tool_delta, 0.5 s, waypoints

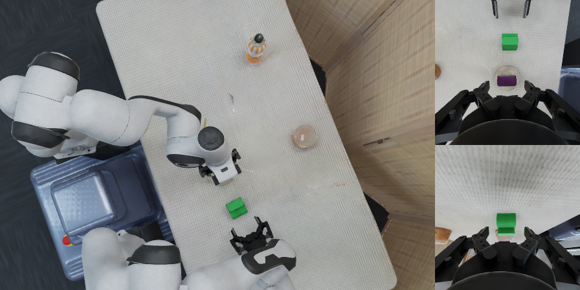R 98 1424 -133, -33 71 62, -89 -1 -46, 85. L 13 1358 67, 9 98 -19, -89 0 -45, 85. Camera 1495, 0 99 11, 100 0 0

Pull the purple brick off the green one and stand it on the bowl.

R500500500500500499499 L496502496500498499501
